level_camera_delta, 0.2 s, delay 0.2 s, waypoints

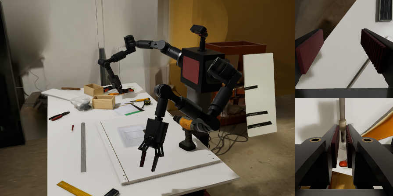R -254 793 2329, 25 84 48, -88 0 47, 9. L 1 704 1007, -23 91 -36, -84 0 54, 54. Camera 851, 0 34 94, 100 0 0

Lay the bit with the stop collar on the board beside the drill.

R505493490499500500495 L501500501500501500502
